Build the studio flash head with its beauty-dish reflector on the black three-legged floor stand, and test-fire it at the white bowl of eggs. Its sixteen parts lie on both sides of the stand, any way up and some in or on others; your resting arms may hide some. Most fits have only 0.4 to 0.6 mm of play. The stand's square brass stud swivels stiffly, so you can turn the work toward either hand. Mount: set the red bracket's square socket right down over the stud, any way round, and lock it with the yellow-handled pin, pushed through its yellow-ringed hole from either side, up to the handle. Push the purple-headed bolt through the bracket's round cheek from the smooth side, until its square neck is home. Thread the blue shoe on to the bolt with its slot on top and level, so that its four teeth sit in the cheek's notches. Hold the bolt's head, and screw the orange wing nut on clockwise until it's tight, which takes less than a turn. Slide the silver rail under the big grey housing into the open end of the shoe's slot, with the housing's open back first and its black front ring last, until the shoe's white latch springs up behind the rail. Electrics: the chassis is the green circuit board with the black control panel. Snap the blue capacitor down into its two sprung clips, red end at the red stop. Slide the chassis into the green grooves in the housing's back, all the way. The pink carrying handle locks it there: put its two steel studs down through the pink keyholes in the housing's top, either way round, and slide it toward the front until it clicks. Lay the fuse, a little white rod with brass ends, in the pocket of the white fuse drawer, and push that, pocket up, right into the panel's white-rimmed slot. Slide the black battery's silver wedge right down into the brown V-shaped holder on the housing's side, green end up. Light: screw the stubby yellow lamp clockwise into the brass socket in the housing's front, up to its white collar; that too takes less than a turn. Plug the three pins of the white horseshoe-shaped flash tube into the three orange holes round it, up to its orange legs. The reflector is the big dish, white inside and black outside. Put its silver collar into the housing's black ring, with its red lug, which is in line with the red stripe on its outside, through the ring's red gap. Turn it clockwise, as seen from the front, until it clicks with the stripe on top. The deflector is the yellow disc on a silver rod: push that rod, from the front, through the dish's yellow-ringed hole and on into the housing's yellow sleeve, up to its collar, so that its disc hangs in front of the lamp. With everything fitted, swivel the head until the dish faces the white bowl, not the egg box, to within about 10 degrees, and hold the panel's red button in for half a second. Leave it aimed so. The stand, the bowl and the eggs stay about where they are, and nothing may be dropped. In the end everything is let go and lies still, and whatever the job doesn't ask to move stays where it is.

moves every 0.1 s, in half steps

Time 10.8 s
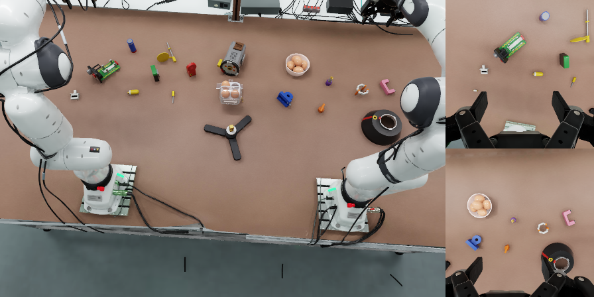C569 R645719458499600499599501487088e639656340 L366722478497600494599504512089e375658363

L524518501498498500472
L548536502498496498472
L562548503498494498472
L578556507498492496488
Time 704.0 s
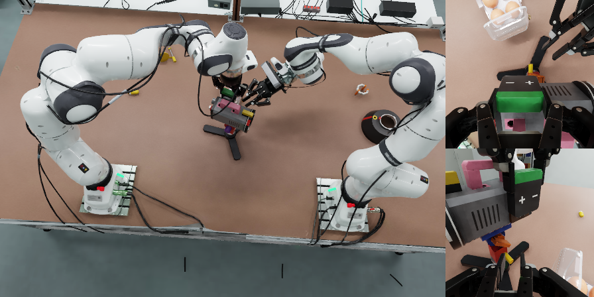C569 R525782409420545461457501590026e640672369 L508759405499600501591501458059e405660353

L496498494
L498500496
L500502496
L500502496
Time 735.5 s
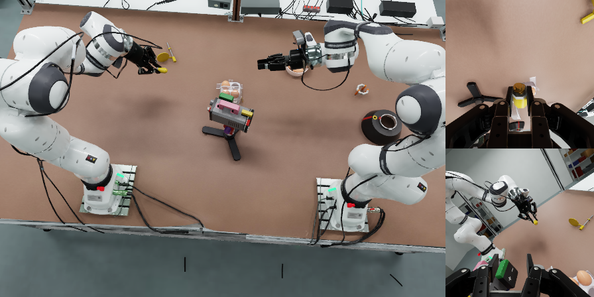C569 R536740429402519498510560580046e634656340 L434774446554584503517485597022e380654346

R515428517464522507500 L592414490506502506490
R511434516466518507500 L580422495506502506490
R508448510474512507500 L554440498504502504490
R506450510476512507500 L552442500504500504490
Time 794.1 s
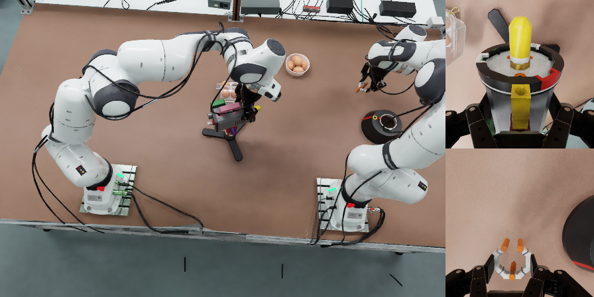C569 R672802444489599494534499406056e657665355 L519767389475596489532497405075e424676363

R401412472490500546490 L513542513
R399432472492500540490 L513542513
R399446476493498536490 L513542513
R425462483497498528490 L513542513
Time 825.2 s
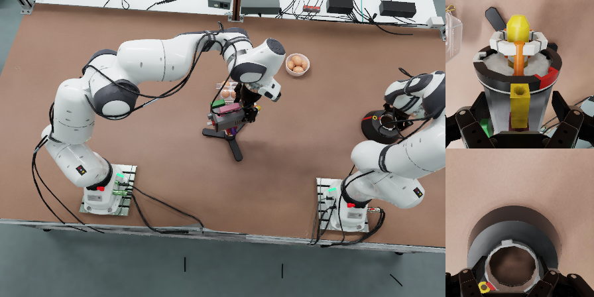C569 R696809400500600500540500408078e652656335 L519766388475596487533496406088e424676363

L500500506
L500500506
L500500504
R500474500 L506482504
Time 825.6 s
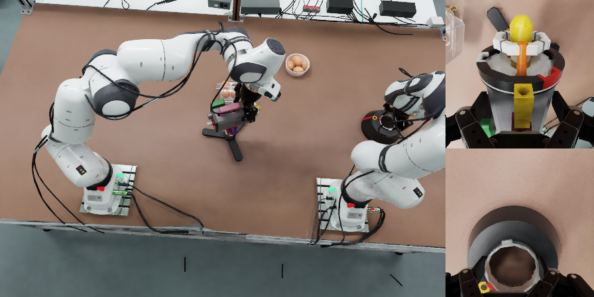C569 R696809400500600500540500408078e651656335 L519766389475596488533497406088e424676363

R500450500 L510464506
R492424500498508512490 L516442507
R482404505499518524490 L518426509
R459396518499522534490 L524410511500502498460
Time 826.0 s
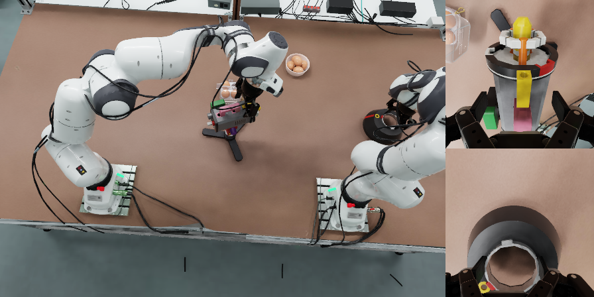C569 R694800398495600498533499406078e646655331 L520758390475596489533497406088e424676362

R443396530502526540490 L533400513500504494460
R418402539502526546490 L533404521501508478460
R400408546500526548490 L531414529501512466460
R398422548498522544490 L518432537500514462471
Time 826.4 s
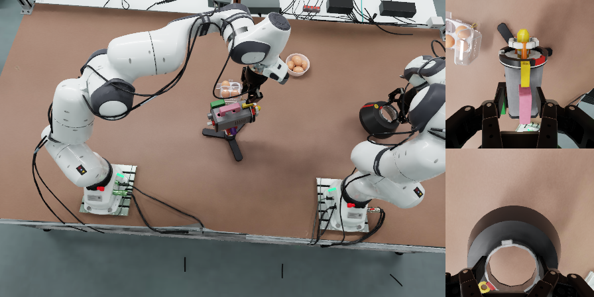C569 R682787400474597498519503402078e639653325 L525744394485599491529496404042e422674362

R402432548498522538490 L504442538498512460479
R408438548497520534490 L491452536498510462490
R432452541499514526490 L487472521497508472500
R432452541499514526490 L485476523499506474500
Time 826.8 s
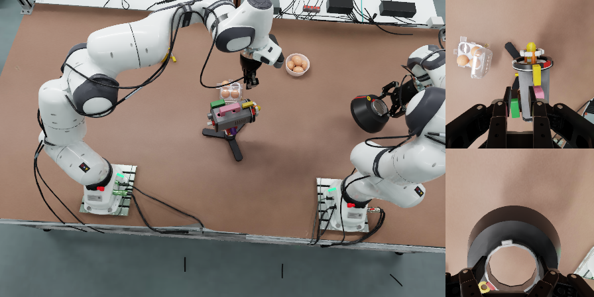C569 R670780403461592497510501401078e637653323 L525735402502600493523493403027e413667360

R426452543499514528490 L487476527499508472500
R414446548499516530490 L491472536499508468500
R432454543499512524490 L489476528497506474500
R430452545499512524490 L487474535499506472500
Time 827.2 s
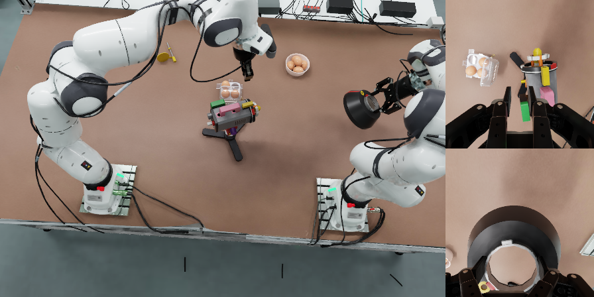C569 R659776405451587497504499400078e636653323 L524731409514599494518492402027e407663358

R422450545499512526490 L490472538501506470500
R410446548497514530490 L492470548501508466500
R428452545499510524490 L490476538501504472500
R426452545497510524490 L488476543501504472500
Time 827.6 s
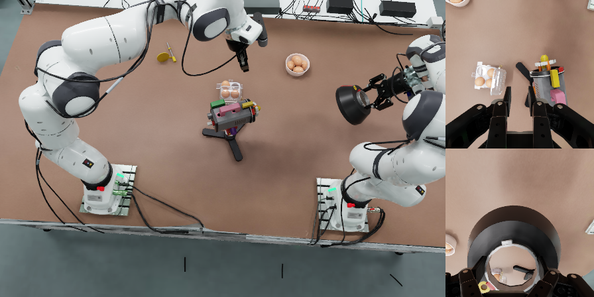C569 R648771408442581498498496400078e635653322 L523727416527596495512491401027e402661356

R422450547497510526490 L490476544501504470500
R412444550495512530490 L490472552503506466500
R428452545499510524490 L490478544503504472500
R426452545497510526490 L488478549503502470500
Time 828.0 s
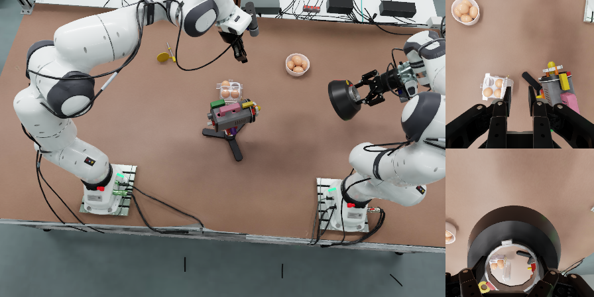C569 R637767410433575498494492400078e634653322 L522724424539592496507492401027e399659355

R422450545497510528490 L490476550505502468500
R410444548495510530490 L490474558505504464500
R428452545497508524490 L488480549505502472500
R426452547495508526490 L488480551505502472500
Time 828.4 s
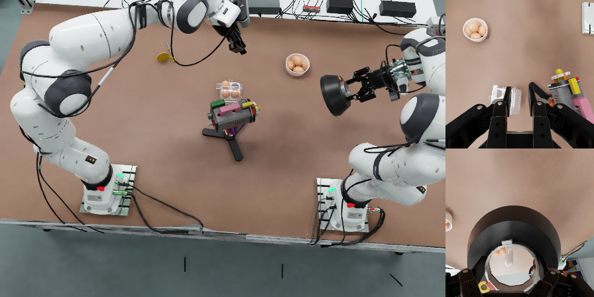C569 R626763413426567498492487401078e634653322 L521722432552586496503494400027e396658355

R420450549495510528490 L492478550505502470500
R410446552493510532490 L496476556507502466500
R428454547495508526490 L492482548505500472500
R426456547495506528490 L494484550507500472500
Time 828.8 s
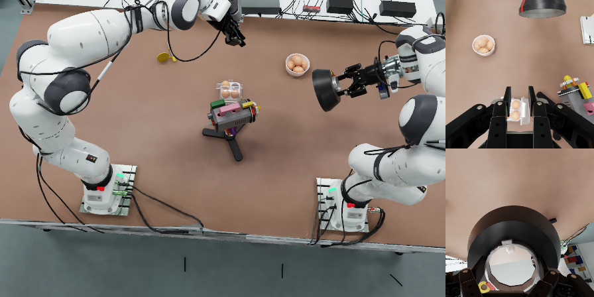C569 R615758415420559498489482402078e633653322 L521720439563578497499497400027e395658356

R422454549493508532490 L498484550507500470500
R410450552491508536490 L502482556509500466500
R428460549493506530490 L502488546505498472500
R424460549493506530490 L506492548507498472500
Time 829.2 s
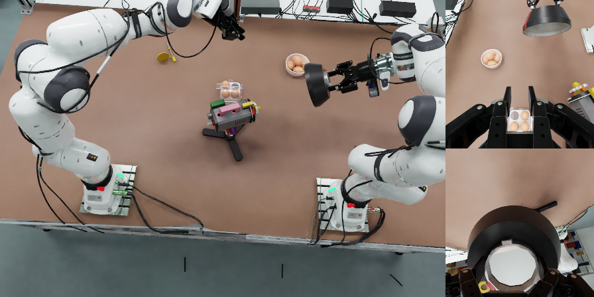C569 R604753417414550498489477403078e633653323 L521718445572569499497502400027e394658357

R420456553491508534490 L514494547507500470500
R410450556490508538490 L520494553509500466500
R428458551491506532490 L518500545505498472500
R426458551491504532490 L522504545505498474500
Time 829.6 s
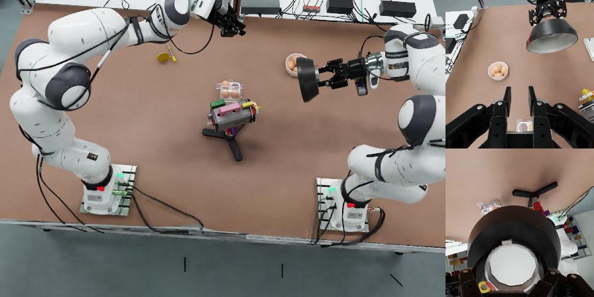C569 R593749420408540499489471405078e633653325 L522717449580559501496507400027e394659359

R422454553491506534490 L526502541505498472500
R412446558490506538490 L530500541507498470500
R428454555491504532490 L524500537503498474500
R426452555489504532490 L525504535503498476500
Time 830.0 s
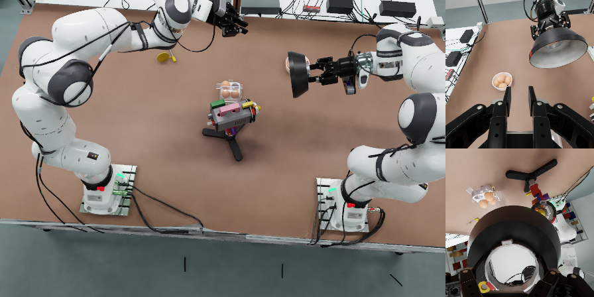C569 R582745422404530499491465407078e634654327 L524718452586550501495511401027e394660361

R424448559489504536490 L527502533503496476500
R414442562488506541490 L531500535505496474500
R432454557491504532490 L527500531503496480500
R430454557489504534490 L529502531501496480500
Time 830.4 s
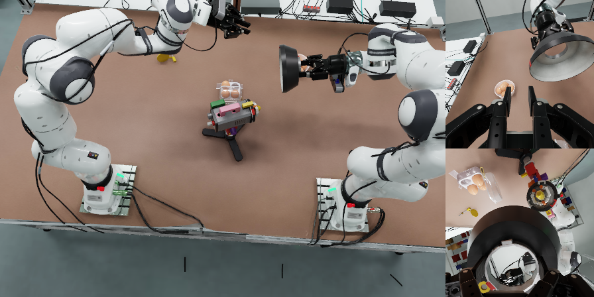C569 R572741424402518499494459409078e635654331 L527719453590543502495515401027e395661364

R428450559487504535490 L533502533501496480500
R436450559489504534490 L531500533501494482500
R436452557489502532490 L533504531499494486500
R442452554491502530490 L533504531498494490500
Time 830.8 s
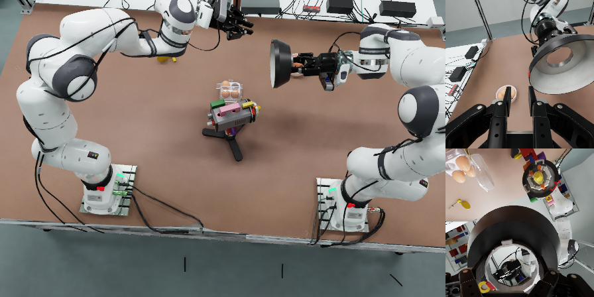C569 R563737426400508498498454411078e636655335 L530720453592539502495516401027e396663366

R452456554491504528490 L531502529498494490500
R458458552493504526490 L525500529498494492500
R464460552493504526490 L521500527498494492500
R468462549495504524490 L517500525498494494500
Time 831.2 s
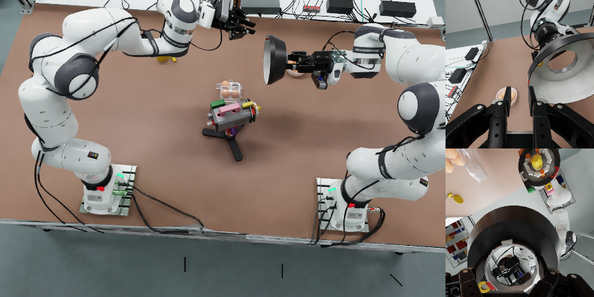C569 R557734428400501498501451413078e636656338 L532720454592538502495516401027e396664368

R472464549495504522490 L515500523498494494500
R476466547495504520490 L515500523498494494500
R478468547495504520490 L515502521498494494500
R478466547495504520490 L513502519498494494500
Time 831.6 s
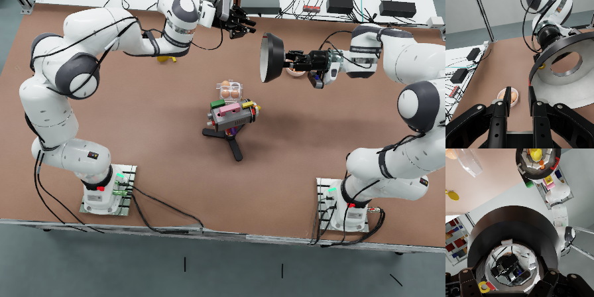C569 R554733429400498498503449414078e637656339 L533720455593537503497516401027e397664369

R476466547495504520490 L511502514
R482470547497504518490 L506500508
R486472545499504516490 L502498504
R492474544499504516490 L498496500
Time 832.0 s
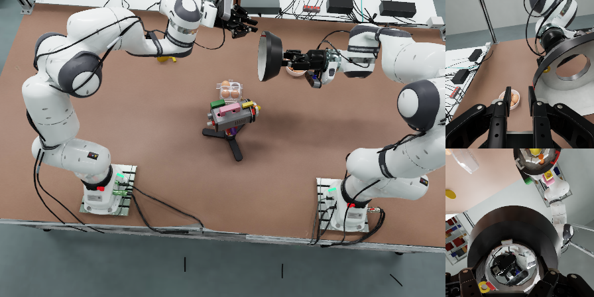C569 R552732429400496498504449414078e637656341 L534720457593535504499515401027e398666371

R494476544499504514490 L496496500
R494476542499504514490 L496498498
R494476542499504514490 L496500498
R493480536498502512490 L496500498
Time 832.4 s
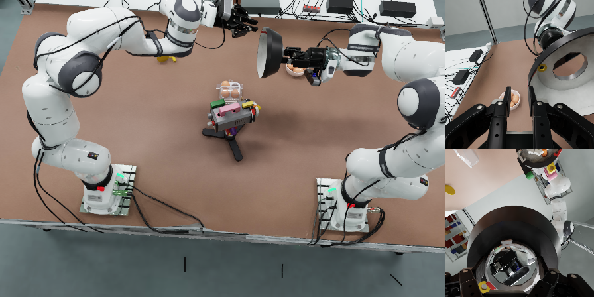C569 R552729432400493499505449414078e637657342 L534720457594535504499515401027e398666371

R495490526498502510490 L496500496
R499498514498500506490 L496500496
R500502504 L496500496
L496500496
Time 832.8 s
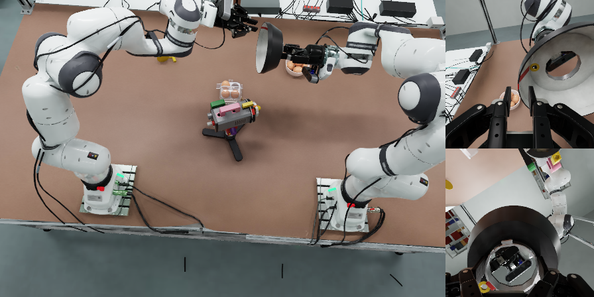C569 R551729435401488500507448415078e639658346 L534720457594535504499515401027e398666371

R500500494 L496500496
R500500494 L496500496
R500500494 L496500496
R502500494 L496500496
R502500494 L496500496
R502500494 L496500496
R502500494 L496500494
R502500494 L498500496
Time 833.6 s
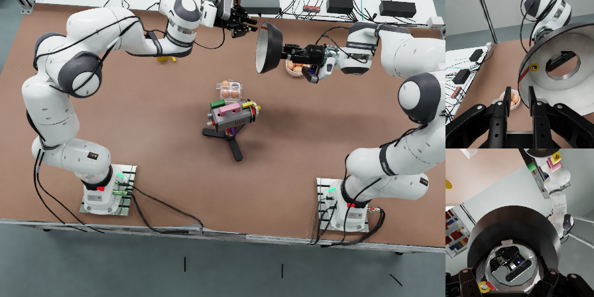C569 R551728435401488499507448415078e639659346 L534720457593535505499516401027e398665371

R502500494 L498500496
R502502494
R502504494
R502506494
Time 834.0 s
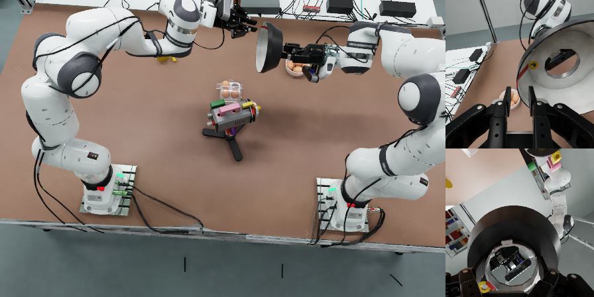C569 R551728435401489499507449414078e639658346 L534720457593536505499516401027e398665370

R502508494
R502508496
R502506498
hold
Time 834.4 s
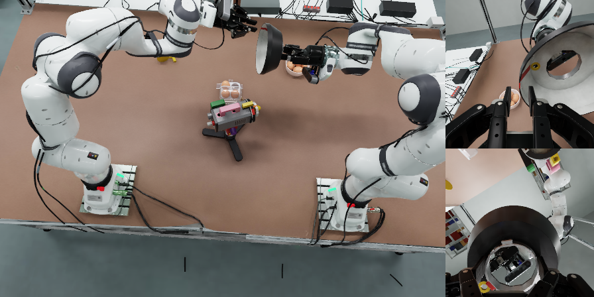C569 R551729434401489499506448415078e639658345 L534720457593536505499516401027e398665370

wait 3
L514504501
L526508501
L536512503
L542514506
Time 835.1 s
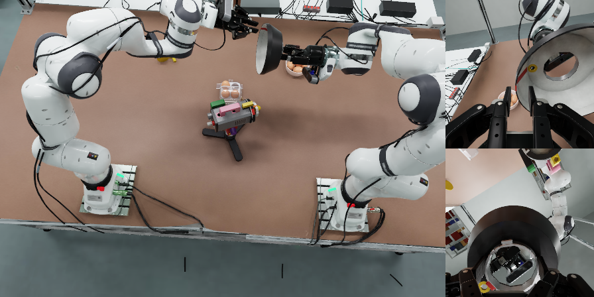C569 R551729434401489499506448415078e639658345 L535720455593536503498516401027e398665370

L543516512
L537516521
L535516525
L533514527
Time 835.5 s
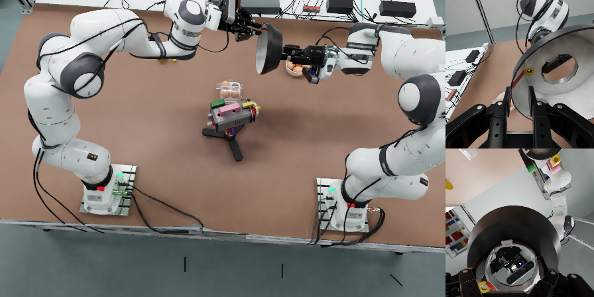C569 R551729434401489499506448415078e639658345 L538721454593535503497515401027e399666371

L535514527
L537514525
L535516525
L529514525
